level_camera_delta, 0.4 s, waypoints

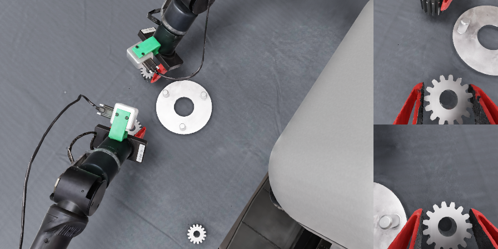R -89 734 282, -48 78 -39, -64 -1 77, 42. L -121 709 137, 22 77 60, 94 -1 -33, 42. Camera 784, 0 98 20, 100 0 0

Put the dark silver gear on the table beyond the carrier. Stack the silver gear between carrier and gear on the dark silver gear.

R485529493498499501484 L500495521501501500482
